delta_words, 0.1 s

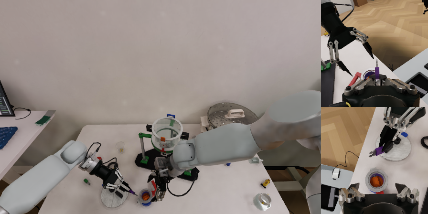R -58 744 279, -49 87 -11, -22 0 98, 85. L -143 714 272, 76 57 -30, -50 23 -84, 9. Camera 833, -1 65 76, 100 1 0

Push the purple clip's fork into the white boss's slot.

R tipaway 0 open 1 L left 2 down 10 away 5 tipaway 2 cw 8 tipleft 6 close 9
